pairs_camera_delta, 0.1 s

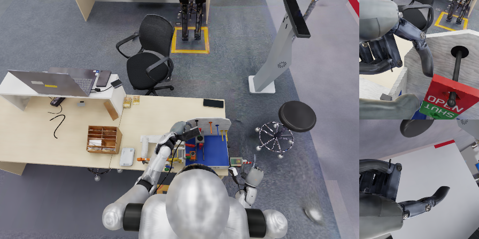R 404 251 1158, 7 -51 86, 46 -75 -48, 97, tips 54 88 122, 46 202 105, 15 109 55, -1 115 59, -24 114 57. L 67 64 1133, 64 27 72, -4 95 -32, 28, tips 41 -120 92, 44 -145 128, 17 -105 64, 1 -110 63, -23 -110 63. Camera 1316, -1 -47 -88

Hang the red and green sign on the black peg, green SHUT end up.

L: position x=+6 y=+0 z=+2 rotation rx=+0.3 ry=+0.3 rz=+0.0 grip=-2 thumb thumb_x=+0 thumb_y=+0 thumb_z=+0 index index_x=+0 index_y=+0 index_z=+0
